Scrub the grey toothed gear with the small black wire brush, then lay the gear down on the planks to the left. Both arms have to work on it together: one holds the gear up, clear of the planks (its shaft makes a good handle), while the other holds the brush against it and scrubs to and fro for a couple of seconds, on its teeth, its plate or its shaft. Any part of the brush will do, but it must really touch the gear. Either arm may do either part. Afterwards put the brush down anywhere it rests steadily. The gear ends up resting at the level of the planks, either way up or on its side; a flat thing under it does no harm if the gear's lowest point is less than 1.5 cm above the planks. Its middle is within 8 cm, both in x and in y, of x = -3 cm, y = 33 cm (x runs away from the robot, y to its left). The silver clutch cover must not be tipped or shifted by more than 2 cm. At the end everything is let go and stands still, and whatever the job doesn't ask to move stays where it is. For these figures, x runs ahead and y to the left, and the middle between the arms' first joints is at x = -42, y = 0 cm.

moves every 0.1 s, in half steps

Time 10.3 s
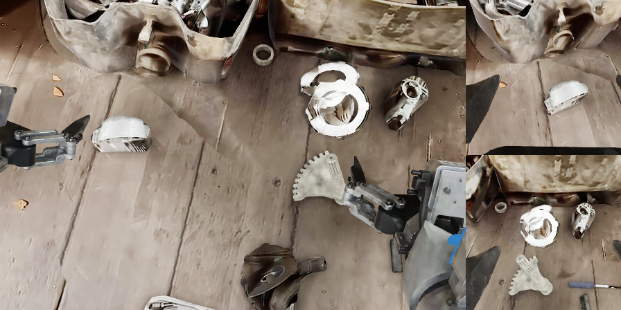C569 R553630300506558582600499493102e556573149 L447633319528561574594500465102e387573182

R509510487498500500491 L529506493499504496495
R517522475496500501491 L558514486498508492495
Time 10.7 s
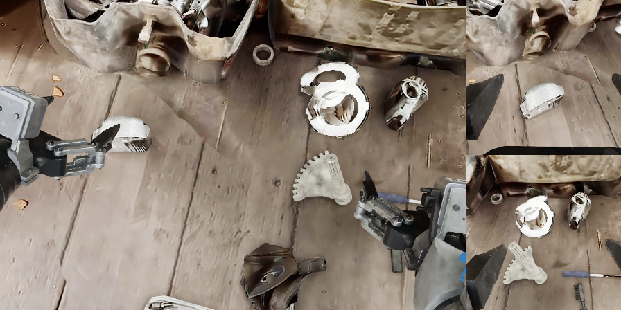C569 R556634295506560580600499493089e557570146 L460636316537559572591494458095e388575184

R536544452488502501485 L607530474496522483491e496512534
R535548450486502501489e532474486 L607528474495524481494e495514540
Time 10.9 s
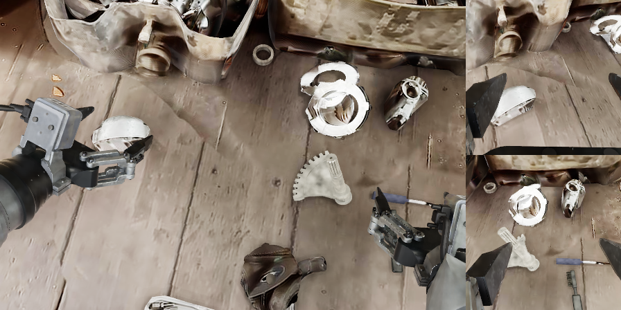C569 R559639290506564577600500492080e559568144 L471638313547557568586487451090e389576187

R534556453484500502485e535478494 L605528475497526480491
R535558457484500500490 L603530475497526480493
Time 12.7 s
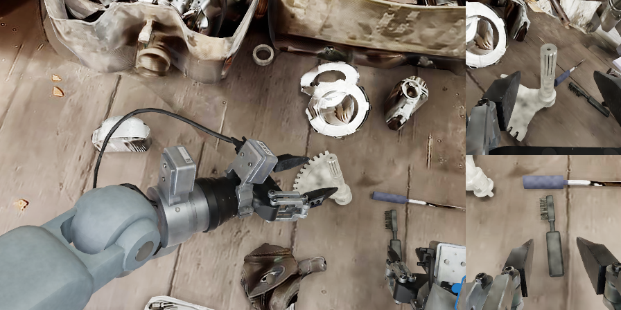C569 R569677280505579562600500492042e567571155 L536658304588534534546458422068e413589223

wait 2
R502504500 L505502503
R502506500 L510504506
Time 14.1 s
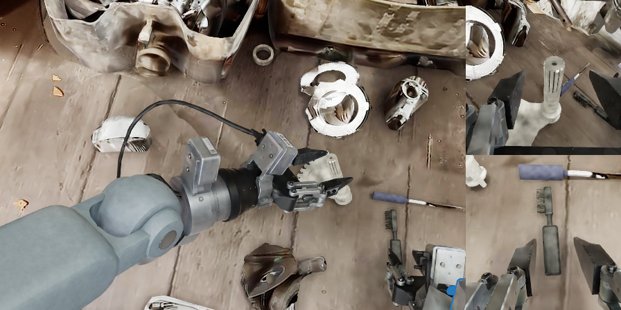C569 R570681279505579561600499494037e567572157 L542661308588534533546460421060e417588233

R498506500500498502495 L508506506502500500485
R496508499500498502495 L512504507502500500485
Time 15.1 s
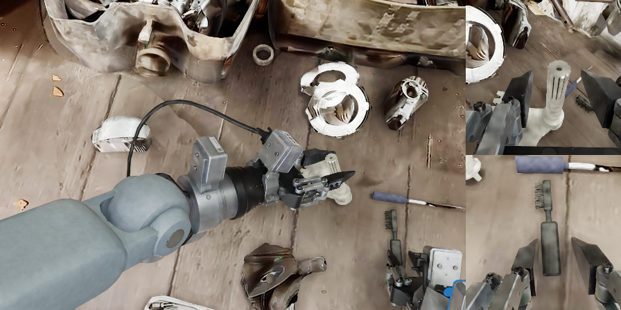C569 R570684280504578562600499494033e567573158 L544662309588533534546460421045e417587238

R500500500 L500500500500500500500
R500500500 L500500500500500500500
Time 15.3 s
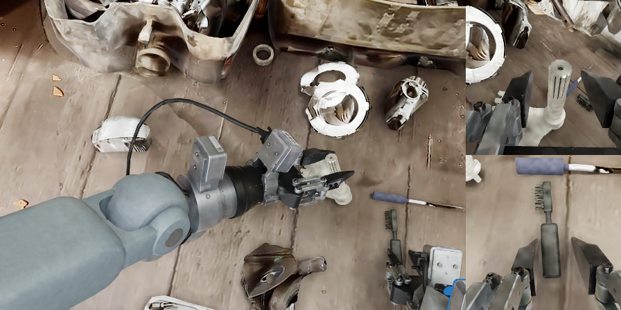C569 R570684280504578562600499495033e567573158 L544662309588533534546460421045e417587239

hold
hold
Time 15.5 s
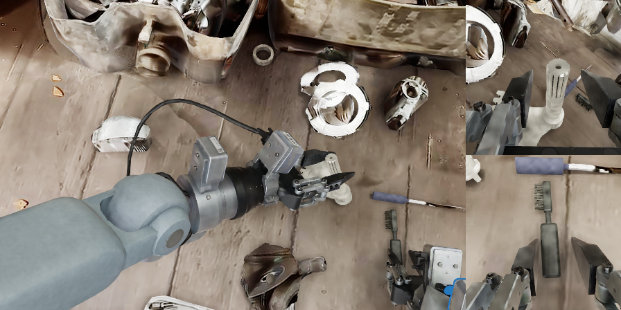C569 R570684280504579562600499495033e567573158 L545662309588533534546460420045e417587239

hold
hold
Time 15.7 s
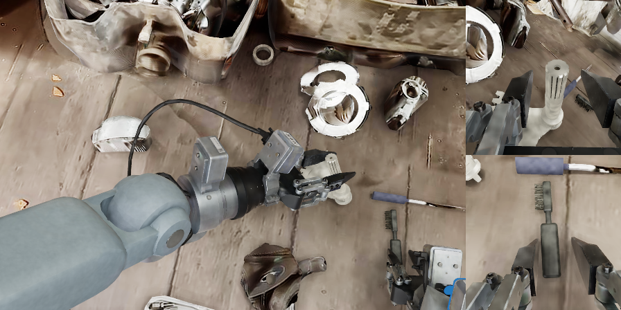C569 R570684280504579562600499495033e567573158 L545662309588533534546460420045e417586239

hold
hold
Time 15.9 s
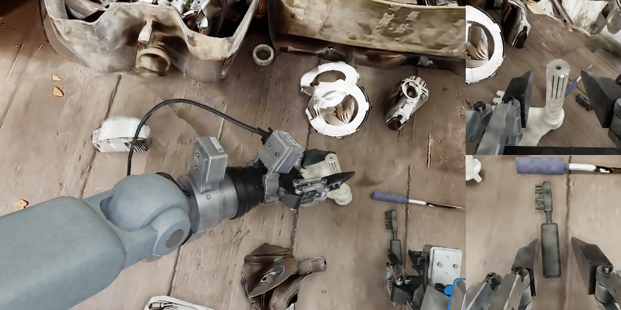C569 R570684280504579562600499495032e567573158 L544662309588533534546460420045e417586239

hold
hold
R500500500502500500467 L500500500500500500460
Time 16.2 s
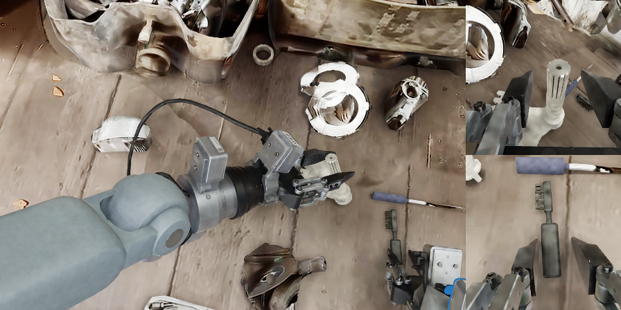C569 R570684280504578562600499495027e567573158 L544662309588533534546460420039e417586239

R500500500502500500467 L500500500500500500460
R500500498500500500478 L500500500500500500468
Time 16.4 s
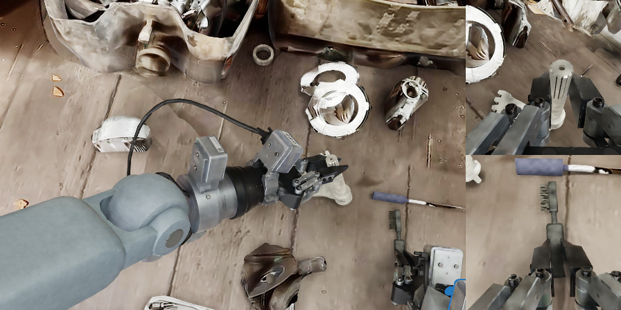C569 R570684280504578562600499495010e567573158 L544662309588534534546460421016e417586239

R498502499500500500490 L500500500500500500485
R498500500500500500490 L500500500500500500485
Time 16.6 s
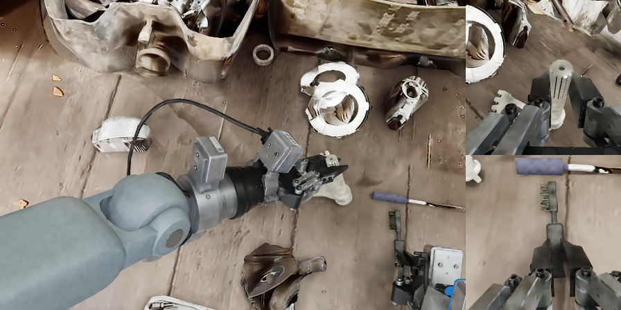C569 R570684280504578562600499495010e567573158 L544662309588533534546460421016e416586239

R498500500500500500490 L500500500500500500485
R499476496 L500480500
R499454494 L500460500
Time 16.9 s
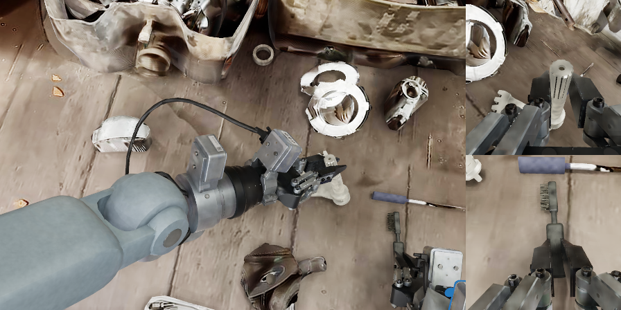C569 R570682279504579561600500495010e568572157 L543661309587535534547461421016e415586239

R503420495504496499490 L504428499
R501400496506490499490 L510404500
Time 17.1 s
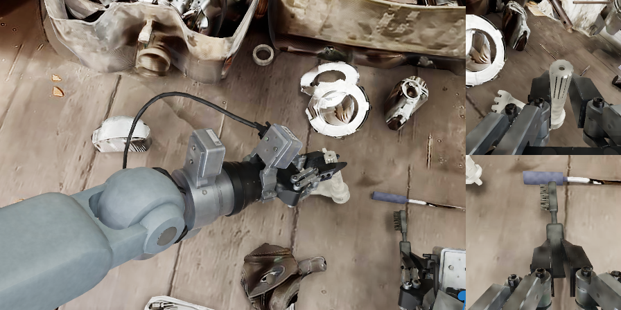C569 R570674278503578562600499497010e570568153 L543656309587536534547461421016e410586239

R487392499507480496490 L493396498
R471390507511472495490 L474398494
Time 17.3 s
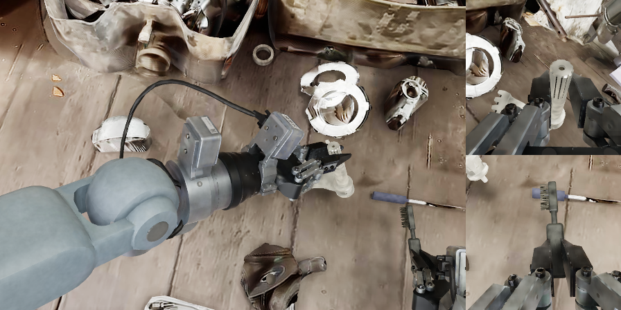C569 R569664277499577564600498505010e575563150 L541647308587535534547460421016e404585238

R445406519513466495490 L444428489e421480486
R425422530513464495490 L426448485
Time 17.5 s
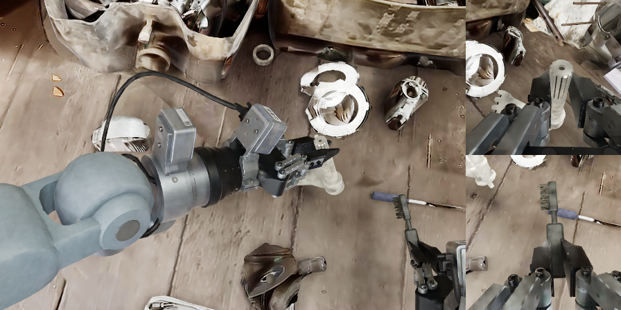C569 R563655279492574567599495517010e580558149 L534641307587535534546460421016e396582236

R407448541512462497490 L416474483
R401466549514460497490 L417480481
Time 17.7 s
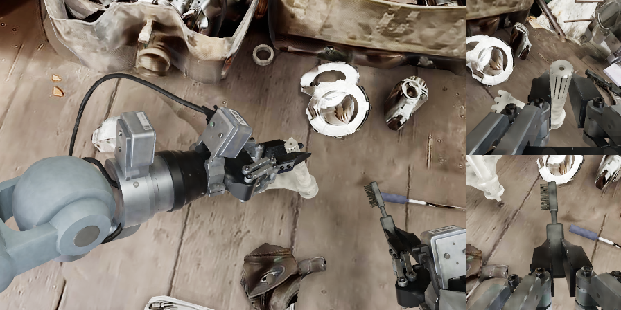C569 R553651283484572568595493530010e582558152 L524640305587535534546461421016e388579234

R400476553513462495490 L424482483
R401480549511464495490 L431484486
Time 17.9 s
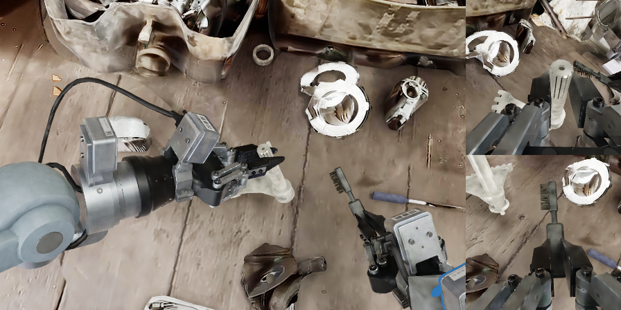C569 R543649288476569568590490542010e584560157 L516640303587535534546460421016e382576232

R406482545512468497490 L444484489
R412484538510472498490 L453484491
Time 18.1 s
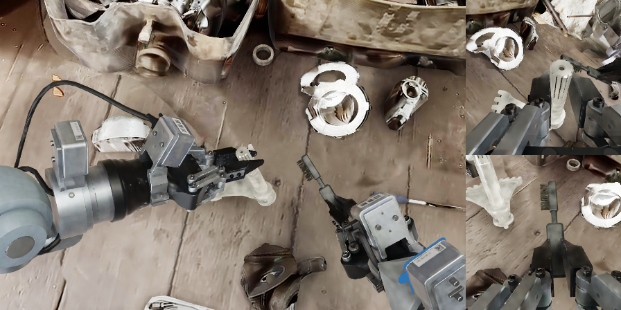C569 R534647292469567568585487552010e584562161 L510639302587535534546460421016e377574230

R424490525506480499490 L466486494
R432490518506486499490 L472488496
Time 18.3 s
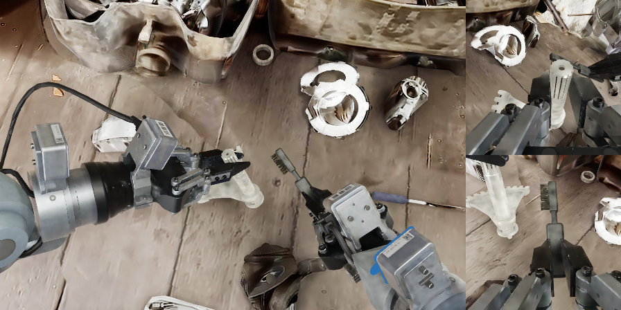C569 R527647294466566567581485556010e583565164 L506639301588535534546460421016e374572229

R446496507504492499490 L487488499
R457496500 L498488500
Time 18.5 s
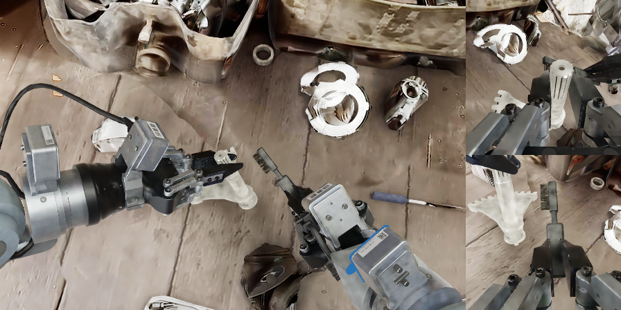C569 R522647294464566566580484558010e582566165 L505639301587535534546460421016e373571229

R478496501 L505488503
R490494502 L505488503e504504491
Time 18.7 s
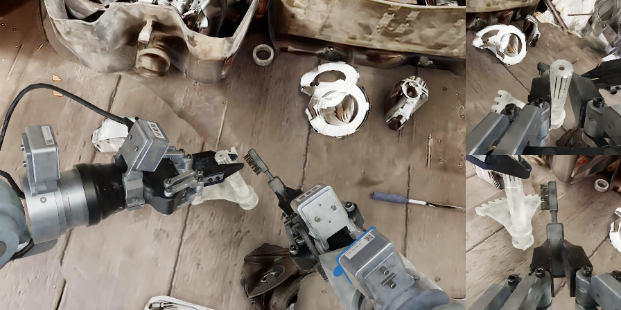C569 R519647294464566566580485558010e581567165 L505639301588535534546460421016e373571229

R501496504 L505490503e504504491
R501496504 L507490502
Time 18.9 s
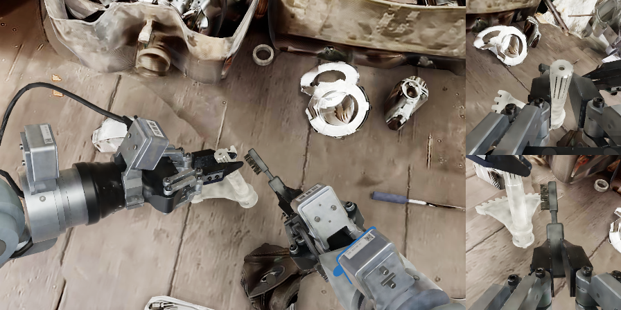C569 R519647294464566566580485558010e581567165 L505638301588534534546460421016e373572228

R501496504 L506492501
R501496504 L504494501
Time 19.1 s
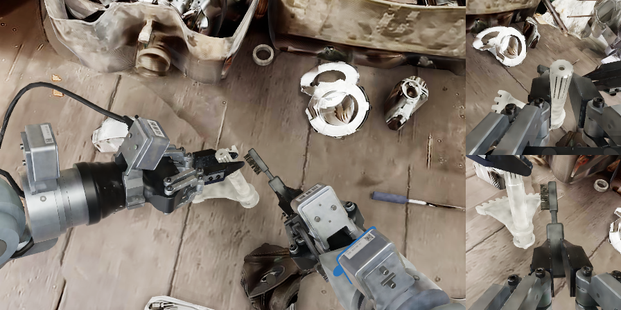C569 R519647294464566566580484558010e581567165 L505638301588534534546460421016e374572228

R501496504 L502496501
hold
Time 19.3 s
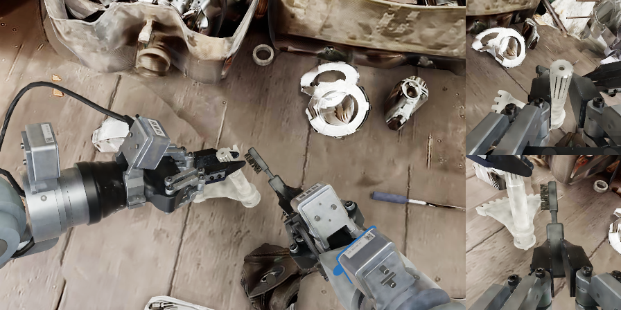C569 R519646294464565567580484558010e581567166 L506638301588534534546460421016e374572228

hold
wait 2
R494502491
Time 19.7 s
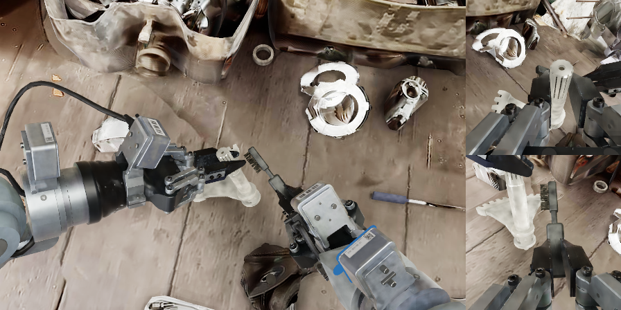C569 R519646294464565567580484558010e581567165 L506637302588534534546460421016e374572228

R483506479
R475508473
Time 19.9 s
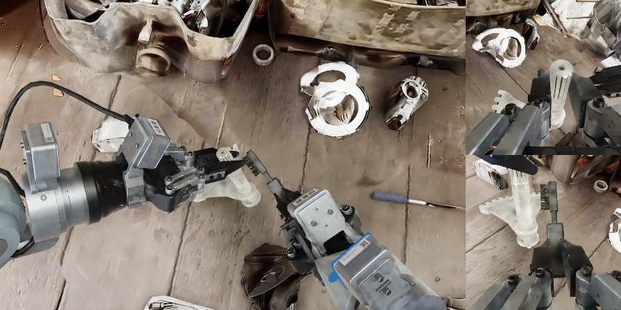C569 R518647292465565567580483558010e581567164 L506637302588534534546460421016e374572228

R475508473
R484504483
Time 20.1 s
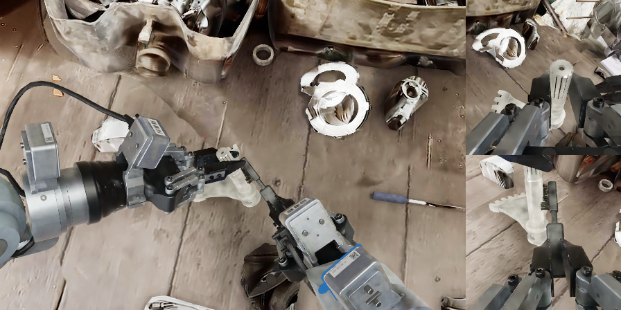C569 R516647290465565567580484558010e580567163 L506637302588534534546460421016e374572228

R486504485
R478500503
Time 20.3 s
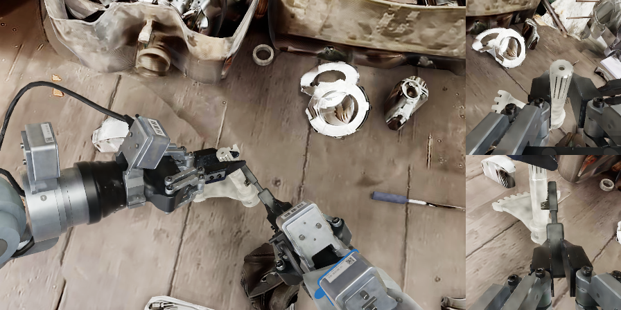C569 R516647290465565567580483558010e580567163 L506638301588534534546460421016e374572228

R467500516
R481500498
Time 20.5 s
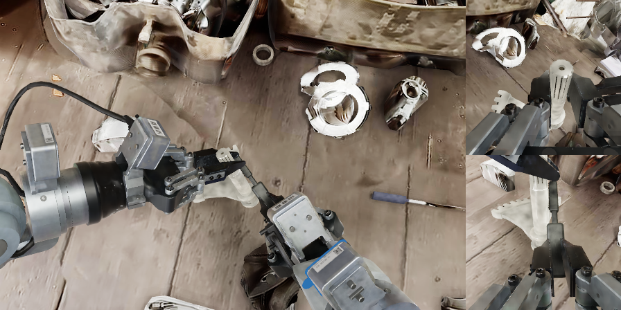C569 R514647292465565568580483558010e578568164 L505638301588534534546460421016e374572228

R502506475
R515512459
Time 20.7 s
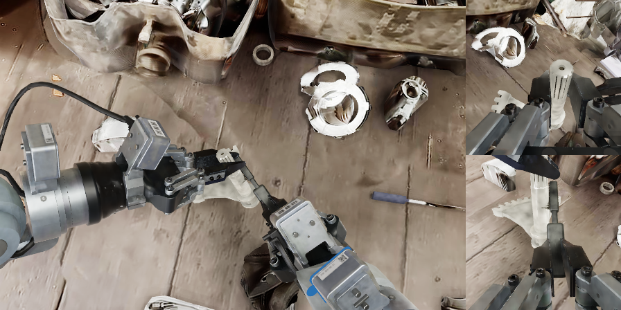C569 R515647290465565568580483558010e579567162 L506638301588534534546460421016e374572228

R516514457
R495508481
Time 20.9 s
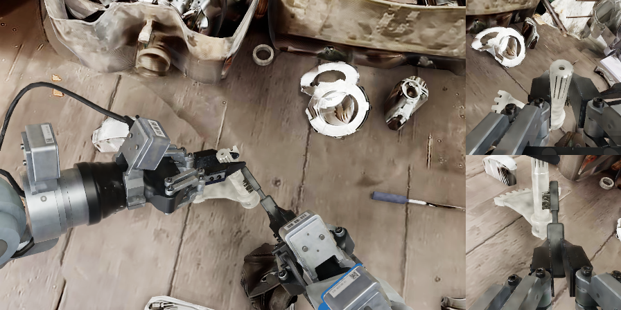C569 R517648287465565568580483558010e580565161 L505638301588534534546460421016e374572228

R477502508
R466496523
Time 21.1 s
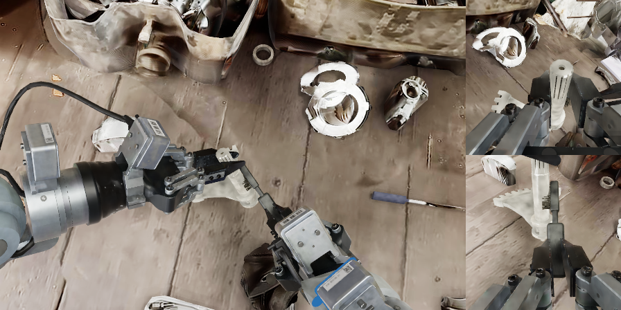C569 R515648289466565567580483557010e579567162 L505638301588534534546460421016e374572228

R465494527
R481500498
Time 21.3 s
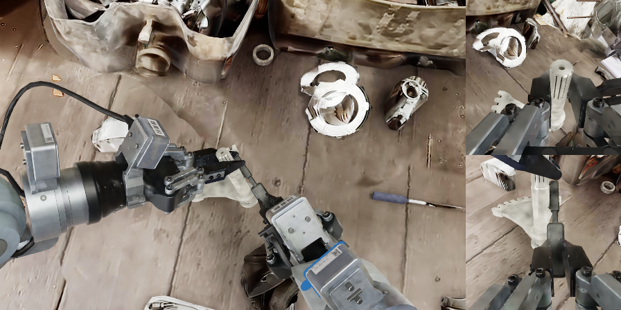C569 R513647292465565568580483557010e578568164 L505638302588534534546460421016e374572228

R500506473
R512512458
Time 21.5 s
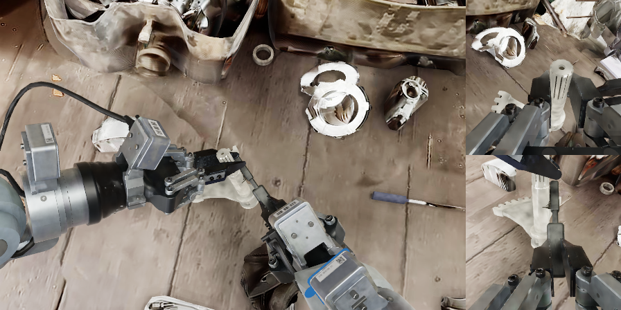C569 R515647290465564568580483557010e579567162 L506638301588534534546460420016e374572228

R516514455
R498508482
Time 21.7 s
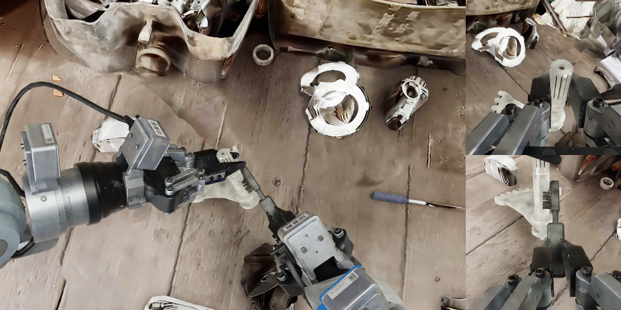C569 R517648287465565568580483558010e580565161 L506638301588534534546460421016e374572228

R477504506
R464496523
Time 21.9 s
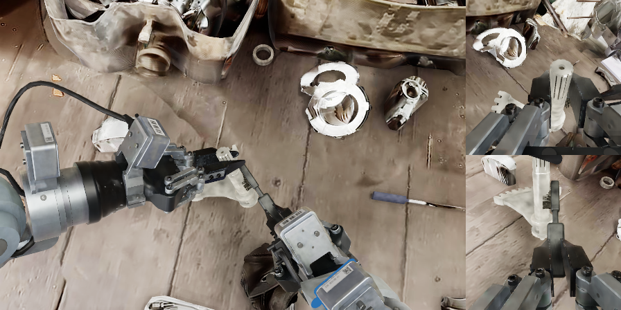C569 R515648289466565568580483557011e579567162 L505638302588534534546460421016e374572228

R463494525
R481500498
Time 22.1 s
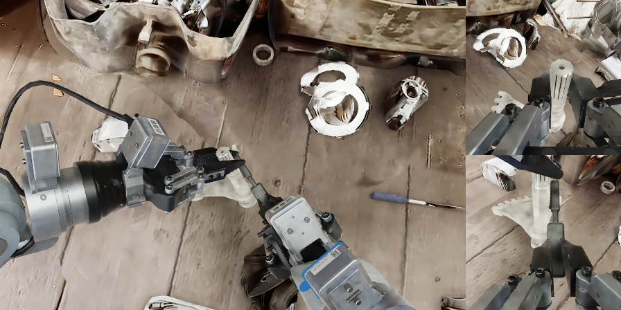C569 R513647292466565568580483557011e578568163 L505638302588534534546460421016e374572228

R502506473
R512512458
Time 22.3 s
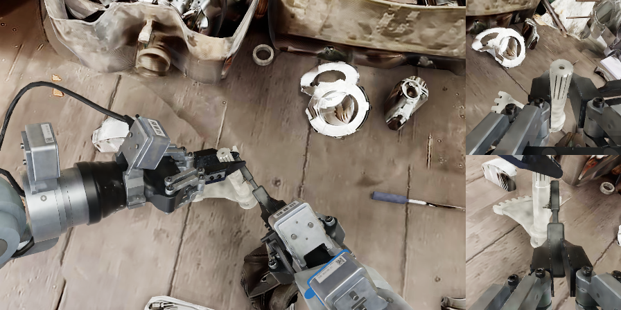C569 R515647290465565568580483557011e579567162 L506638301588534534546460420016e374572228

R516514457
R498508484
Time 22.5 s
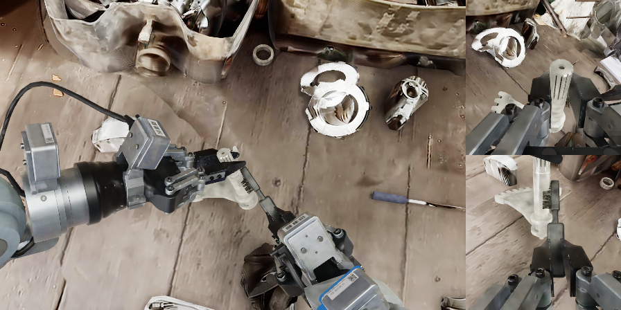C569 R516648287465565568580483558011e580565161 L506638301588534534546460420016e374572228

R480502509
R467496524
